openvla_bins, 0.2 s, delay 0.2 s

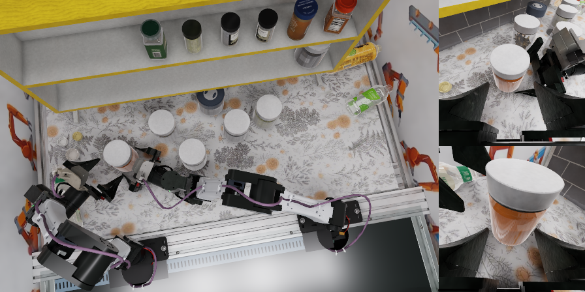R -284 52 1121, -91 -41 11, 42 -91 6, 90. L -334 69 1040, 57 -74 36, 82 53 -22, 91. Camera 1130, 0 -22 -98

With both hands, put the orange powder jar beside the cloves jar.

128 128 128 128 128 128 240 131 123 130 128 127 128 245
